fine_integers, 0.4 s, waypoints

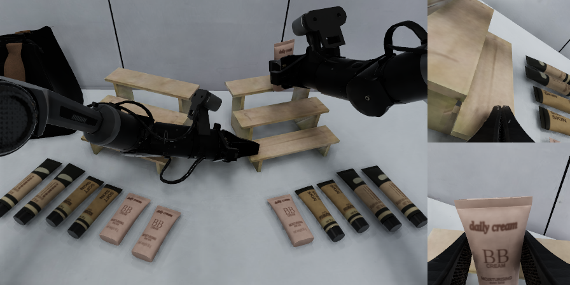R 537 -153 174, 85 41 -32, 43 -90 -1, 39. L 434 -95 54, 18 -94 -28, -83 -30 47, 0. Camera 29 -13 439, 74 -2 -68, -1 -100 1
53660,-15326,17395,-22990,-5088,-16497,3881,43389,-9490,5388,17641,-8129,8533,0

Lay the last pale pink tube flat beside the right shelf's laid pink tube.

47356,-16581,15271,-27023,-3404,-12203,0,43323,-9308,4722,17892,-8143,8437,78
